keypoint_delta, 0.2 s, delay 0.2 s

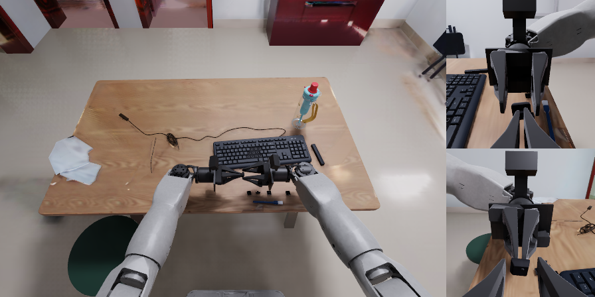R 82 715 370, -100 0 -1, -1 -1 100, 30. L 57 719 368, 100 0 0, 0 0 -100, 4. Base. Head 0 56. Camera 842, 0 83 56, 100 0 0

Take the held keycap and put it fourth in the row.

R498501500501499529501500470 L499500500500501489499501514 B500500500
